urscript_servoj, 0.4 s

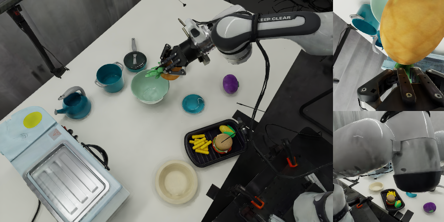R joints -66 71 70 -109 -6 151 -107, 695 86 220, 31 80 -52, -94 17 -31, 12. Camera 287 389 890, 35 -29 -89, -64 -77 0
servoj([-1.1506, 1.2371, 1.2164, -1.8998, -0.1110, 2.6378, -1.8743])
rq_move(220)

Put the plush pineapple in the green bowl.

servoj([-0.9948, 1.3503, 1.1993, -1.7914, -0.0590, 2.7454, -1.8493])
rq_move(255)
